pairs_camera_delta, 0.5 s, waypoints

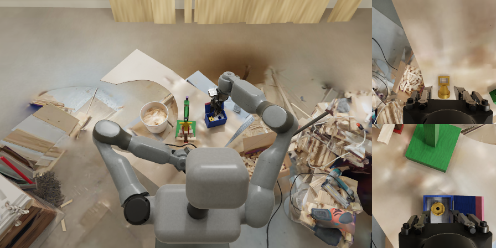R 160 -58 1382, -14 49 86, -30 -85 44, 36. L 82 195 1306, 34 15 93, -65 -68 34, 44. Camera 1295, -1 -47 -88

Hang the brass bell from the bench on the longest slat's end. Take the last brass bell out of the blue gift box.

R: position x=+2 y=+21 z=+36 rotation rx=+0.2 ry=+1.0 rz=+0.5 grip=-1 | L: position x=+14 y=+7 z=+49 rotation rx=-0.2 ry=-1.3 rz=-0.4 grip=+1
